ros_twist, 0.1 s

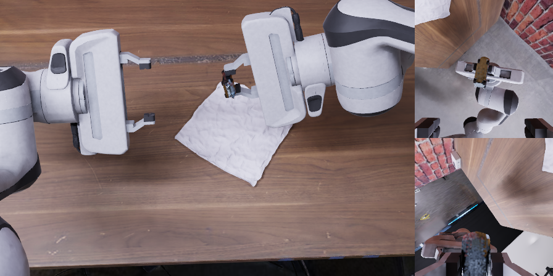R 547 -25 266, -4 96 -27, -57 -24 -78, 25. L 508 121 304, 1 -100 0, 71 1 70, 77. Camera 81 42 1048, 42 -2 -91, -5 -100 0

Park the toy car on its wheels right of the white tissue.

right_twist: {linear: {x: 0.019, y: -0.067, z: -0.021}, angular: {x: -0.33, y: -0.10, z: 0.15}}
right_gripper: {position: 0.020}
left_twist: {linear: {x: -0.001, y: 0.076, z: 0.004}, angular: {x: 0.00, y: 0.00, z: 0.00}}
left_gripper: {position: 0.078}
